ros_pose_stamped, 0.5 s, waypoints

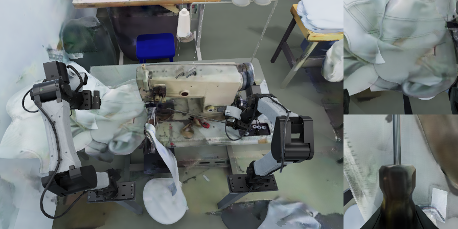R 264 -283 53, 9 26 -96, 94 -35 0, 27. L 274 351 307, 46 -2 -89, -2 -100 1, 98. Camera -191 34 963, 51 -1 -86, -6 -100 -2
right_pose: {position: {x: 0.2637, y: -0.2831, z: 0.0531}, orientation: {x: -0.814, y: -0.565, z: -0.112, w: 0.081}}
right_gripper: {position: 0.0273}
left_pose: {position: {x: 0.2738, y: 0.3513, z: 0.3067}, orientation: {x: 0.971, y: -0.007, z: 0.238, w: 0.007}}
left_gripper: {position: 0.0982}

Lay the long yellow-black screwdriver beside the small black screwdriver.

right_pose: {position: {x: 0.1852, y: -0.3142, z: 0.1014}, orientation: {x: -0.779, y: -0.567, z: -0.232, w: 0.132}}
right_gripper: {position: 0.0000}
